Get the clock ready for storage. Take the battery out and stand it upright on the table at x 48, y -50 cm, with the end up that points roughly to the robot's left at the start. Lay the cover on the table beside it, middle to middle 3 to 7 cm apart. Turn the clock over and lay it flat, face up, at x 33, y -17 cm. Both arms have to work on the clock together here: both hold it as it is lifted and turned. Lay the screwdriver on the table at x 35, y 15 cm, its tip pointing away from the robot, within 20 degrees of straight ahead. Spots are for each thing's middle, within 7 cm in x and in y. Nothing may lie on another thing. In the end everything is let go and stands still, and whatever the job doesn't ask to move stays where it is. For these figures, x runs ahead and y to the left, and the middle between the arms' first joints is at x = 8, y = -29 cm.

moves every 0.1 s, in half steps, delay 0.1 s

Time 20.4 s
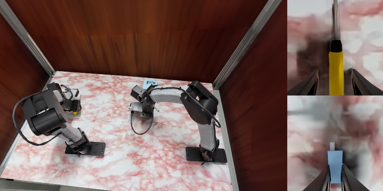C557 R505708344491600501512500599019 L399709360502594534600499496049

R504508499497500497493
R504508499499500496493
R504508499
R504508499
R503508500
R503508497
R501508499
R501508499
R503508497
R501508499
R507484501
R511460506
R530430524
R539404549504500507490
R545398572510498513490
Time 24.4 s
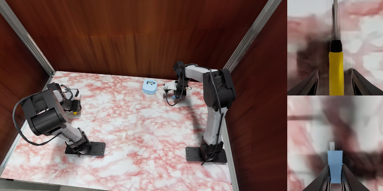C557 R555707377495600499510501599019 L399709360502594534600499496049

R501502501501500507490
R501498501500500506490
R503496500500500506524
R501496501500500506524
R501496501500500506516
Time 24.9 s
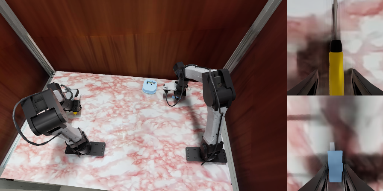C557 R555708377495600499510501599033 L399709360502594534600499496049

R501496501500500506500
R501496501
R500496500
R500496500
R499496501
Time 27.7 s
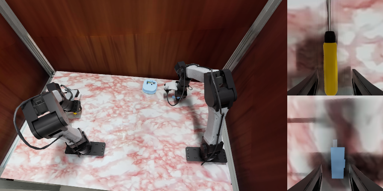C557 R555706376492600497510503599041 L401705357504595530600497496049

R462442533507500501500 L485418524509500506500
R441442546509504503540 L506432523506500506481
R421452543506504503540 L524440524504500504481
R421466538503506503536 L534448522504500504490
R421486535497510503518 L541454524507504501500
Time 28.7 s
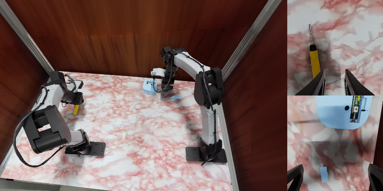C557 R533688389488599504514497599097 L412688360509594534599496485030

R410514532494512506500 L555462523515532487500
R408520533494510506500 L561460523517536486500
R418526529493510504500 L558462523515536487500
R432544521493510504500 L565460525517540486500
R444560515494510503500 L574458525520544483500
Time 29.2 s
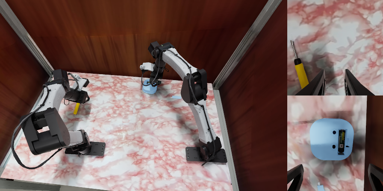C557 R517687397485599505519498598097 L422685362523590537594489468030

R463552503493508501500 L584458526521548481500
R473540502494504500500 L588458525522550480500
R479526502 L588460525521550479500
R482524502 L588462527522550477500
R483526497 L589466529522550477500
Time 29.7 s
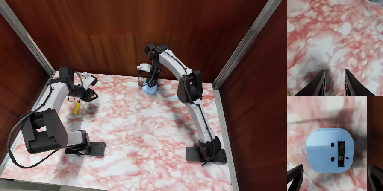C557 R514690398484599505522499597097 L436681365543582537580485442030

R484528496 L592468526521550476500
R486524497 L592470523521550476500
R490514496 L592472523521548473500
R496504499 L594474522521548473500
L594476519520548472500
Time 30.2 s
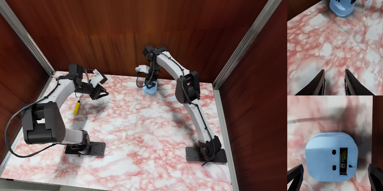C557 R512694398484599503523501597097 L452678368564571531557484419030

L594480519520548472500
L594484519520548472500
L594492516518548470500
L591500513517546469500
L565496508512534476500
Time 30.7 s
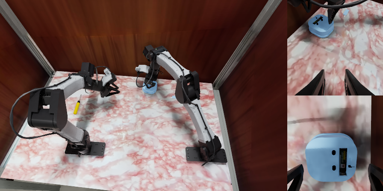C557 R511694398484599503523501597097 L469679372581556518529488405030

L555504504511530477500
L551506508514528477500
L550516507510530479500
L540512502505524483500
L531506505508520483500
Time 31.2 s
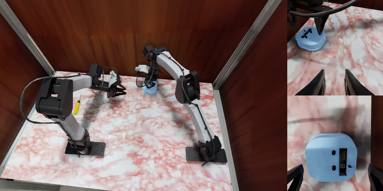C557 R511694398484599503523501597097 L477683373589546507512491401030

L526504505510518484500
L524508504506518486500
L521510504507518487500
L520508505507516487500
L520508503507516487500
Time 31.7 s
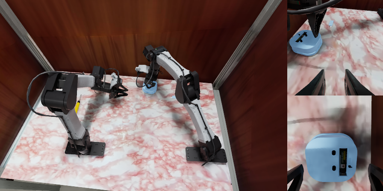C557 R511694398484599503523501597097 L479686373592540501504494400030

L520508503506516489500
L518504504506512489500
L517500505504510493500
L516498501500508494500
L514498503500506494500
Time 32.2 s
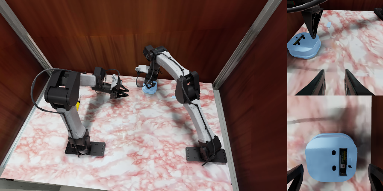C557 R511694398484599503523501597097 L480688373593536498499498400030

L514498503500506494500
L514500500497506494500
L510498501499504496500
L507498501
L504498501
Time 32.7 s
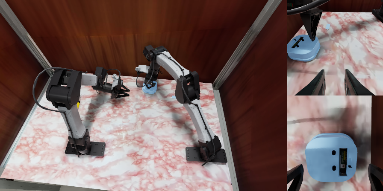C557 R511694398484599503523501597097 L481688373594534496497498400030

hold
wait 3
R503498491
R504498484
R504506482
R501494487
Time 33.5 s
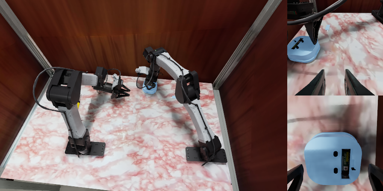C557 R512698397486599500523503597097 L482688373594534496496498400030

R499482496507500504500
R497482497507500504500
R497476497507498504500
R497476497507498504500
R497478497507498504500
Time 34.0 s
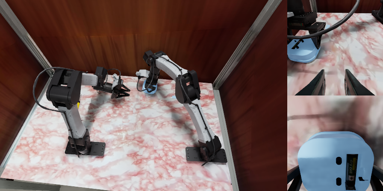C557 R513703396486599499523504597097 L482688373594534496496498400030

R499478496507500504500
R497478497507500504500
R497476497507500504500
R497474497507500504500
R497476497506498503500
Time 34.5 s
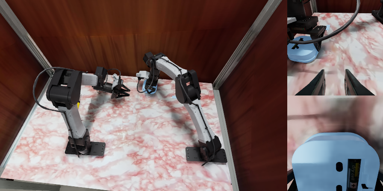C557 R513705396486599500523504597097 L482688373594534496496498400030

R497476497506498503500
R497476497506498503500
R497476497506500503495
R497476497506500503495
R499476496506500503492
R497476497504500501495
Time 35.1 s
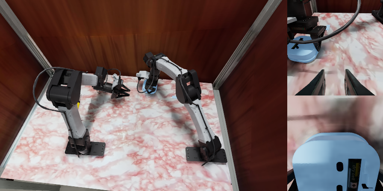C557 R513705396485599500523503597096 L482688373594534496496498400030

R497478500504498501495
R496478501504498501506
R496482501
R499488501
R500496500
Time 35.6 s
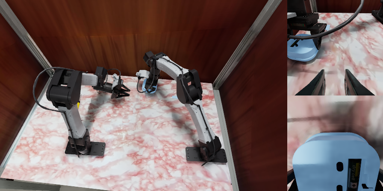C557 R512702396484599502523502597096 L482688373594534496496498400030

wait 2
R503500494
R501500490
R501500473499496499500
R500502463500494500500
R499504449500490500500
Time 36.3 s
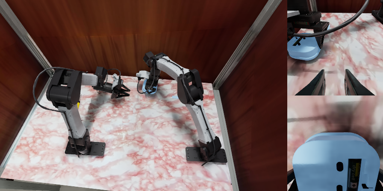C557 R512702393485599501522502598096 L482688373594534496496498400030

R501504439499488499500
R501506431497486497500
R501510428497486497500
R501510453499488499500
R502512458499490499500
